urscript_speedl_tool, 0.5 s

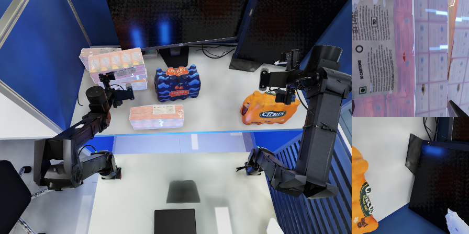R 369 519 443, -2 72 70, -3 -70 72, 88. L -263 666 535, 10 26 96, 4 96 -26, 86. Camera 828, 1 88 47, 100 -1 0

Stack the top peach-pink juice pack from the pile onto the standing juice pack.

speedl(in_tool([0.000, 0.000, 0.000, 0.00, 0.00, 0.00]), a=5) # right
rq_move(0) # right
speedl(in_tool([-0.001, 0.001, 0.000, 0.00, 0.00, 0.00]), a=5) # left
rq_move(1) # left
